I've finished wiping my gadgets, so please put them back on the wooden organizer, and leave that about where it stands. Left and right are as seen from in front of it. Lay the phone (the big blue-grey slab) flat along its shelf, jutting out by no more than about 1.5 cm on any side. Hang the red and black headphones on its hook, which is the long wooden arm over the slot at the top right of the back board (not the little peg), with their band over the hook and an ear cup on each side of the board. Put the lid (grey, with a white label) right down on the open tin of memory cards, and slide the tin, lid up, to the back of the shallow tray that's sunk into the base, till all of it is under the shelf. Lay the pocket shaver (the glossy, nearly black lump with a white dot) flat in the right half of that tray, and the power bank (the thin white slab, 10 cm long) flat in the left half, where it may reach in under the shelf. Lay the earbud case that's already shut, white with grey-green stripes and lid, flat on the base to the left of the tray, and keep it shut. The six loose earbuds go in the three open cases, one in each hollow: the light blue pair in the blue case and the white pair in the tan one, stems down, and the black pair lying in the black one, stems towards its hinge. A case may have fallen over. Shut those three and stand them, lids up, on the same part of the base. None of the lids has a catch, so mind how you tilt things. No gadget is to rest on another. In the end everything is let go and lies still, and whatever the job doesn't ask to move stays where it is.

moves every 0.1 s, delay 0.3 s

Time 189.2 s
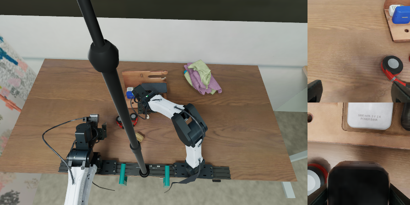C560 R490733375494593535599503510051 L435715344502556583600500497072

R456512534503503501500
R477508521502502500500
R489499513503502500500
R495488508504501501500
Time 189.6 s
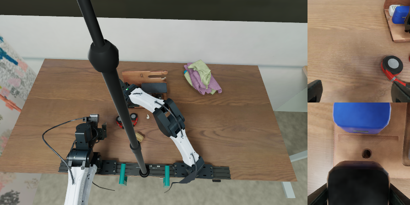C560 R469737386493593535600504507051 L435715344502556583600500497072

R494483509505501502500
R495485508504501501500
R495485508504501502500
R496489506504500501500
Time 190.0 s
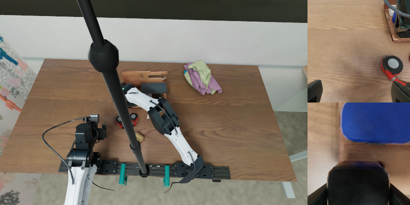C560 R468741387495594534600503506051 L435715344502556583600500497072

R499495502
R499496502
R498496501
R499496501
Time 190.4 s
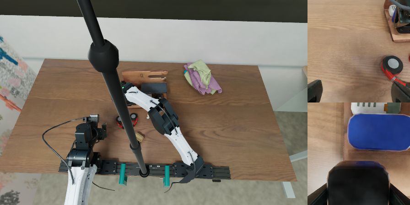C560 R467738389495593537600504505051 L435715344502556583600500497072

R499497501
R499497501
R499497501
R499497501
R499497501
R499498501
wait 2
R501507499499500499500
R503514498498500497500
R503517498497500497500
R506519500497501496500
R509522502497501496500
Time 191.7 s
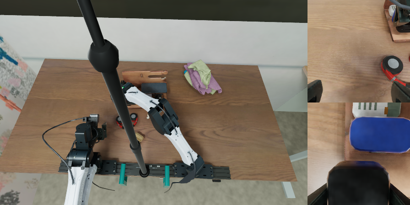C560 R467738389494592538600504505051 L435715344502556583600500497072

R511523503496501495500
R511523503496501495500
R510522502496501496500
R509521503497501496500
R506520504497501496500
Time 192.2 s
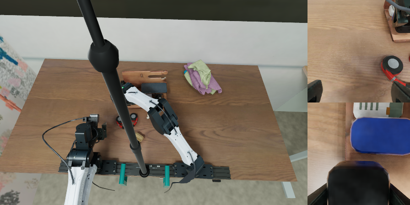C560 R466739390495593537600503506051 L435715344502556583600500497072

R504521504497500496500
R506520502497500496500
R508519500497500496500
R509517500497500496500
